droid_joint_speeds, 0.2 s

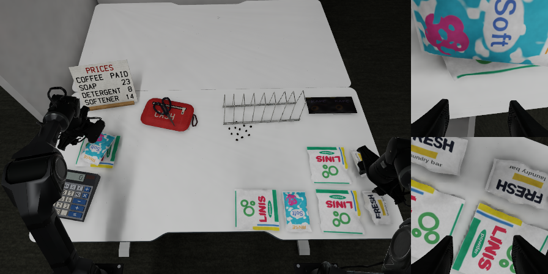R joints -26 89 -57 -11 54 51, 258 -470 143, 7 -21 -98, -94 -33 0, 51. L joints 11 127 -96 19 55 109, 454 459 76, 12 31 -94, -95 31 -2, 52. Camera 14 -7 861, 48 2 -88, 0 -100 -2

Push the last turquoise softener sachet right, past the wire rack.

[0.00, 0.00, 0.00, 0.00, 0.00, 0.00, 0.48, 0.00, 0.12, -0.18, -0.04, 0.06, 0.20, 0.48]
